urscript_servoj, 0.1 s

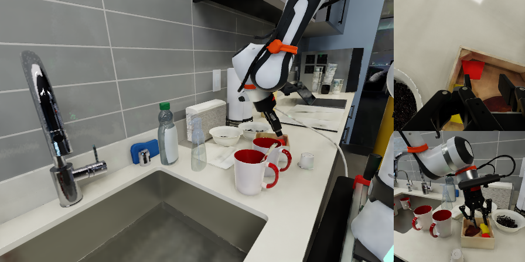R joints -23 5 -4 -145 -42 137 -30, 342 -265 256, -29 -38 -88, -63 77 -13, 41. Camera 94 462 519, 64 -69 -33, -74 -67 -4
servoj([-0.3963, 0.0873, -0.0626, -2.5332, -0.7262, 2.3910, -0.5271])
rq_move(136)

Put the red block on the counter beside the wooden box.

servoj([-0.4000, 0.1466, -0.0756, -2.5103, -0.7770, 2.4224, -0.4891])
rq_move(138)
